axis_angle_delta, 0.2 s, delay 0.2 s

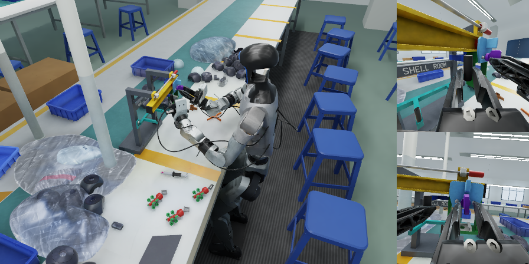R 351 -80 250, 88 -1 47, -6 -99 9, 21. L 375 -6 232, 64 -69 33, -73 -69 -1, 14. Camera -34 966 893, 22 -75 -63, -96 -28 0

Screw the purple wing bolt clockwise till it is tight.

right position: -3.2 1.4 0.3; rotation: -0.06 0.19 0.98 6.1; gripper: 2.2
left position: 0.0 0.0 0.0; gripper: 0.0
